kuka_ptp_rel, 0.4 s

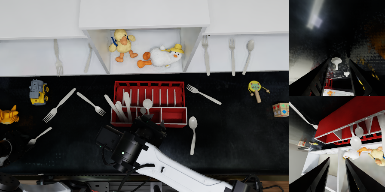R joints 63 101 85 -79 45 -84, 247 -31 190, 60 -38 -70, 53 85 -1, 34. L joints 63 107 64 -52 19 -67, 184 484 15, 24 -23 -94, 75 66 3, 45. Camera 147 -3 848, 27 2 -96, 0 -100 -2

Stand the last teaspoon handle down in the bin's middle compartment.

R: PTP_REL {A1 -15.65, A2 -5.20, A3 -4.96, A4 -2.86, A5 -15.89, A6 23.04}
R: GRIP(33.2)
L: PTP_REL {A1 -0.03, A2 -0.09, A3 -0.03, A4 0.10, A5 0.08, A6 -0.13}
L: GRIP(39.6)
